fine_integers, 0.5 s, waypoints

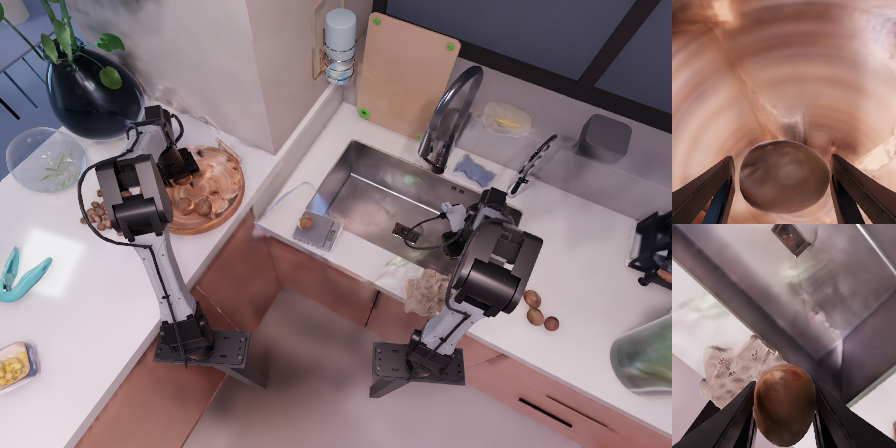R 303 -354 145, 19 7 -98, 36 -93 1, 39. L 445 408 171, 15 10 -98, 57 -82 0, 65. Camera -141 -50 1094, 46 1 -89, 7 -100 2
30289,-35353,14514,-30447,-5644,-3113,3877,44471,40767,17068,-29388,-9275,-2605,6468

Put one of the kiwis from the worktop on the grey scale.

34158,-16181,14329,-29871,-8114,-2773,3638,44492,40772,17059,-29387,-9276,-2615,6552
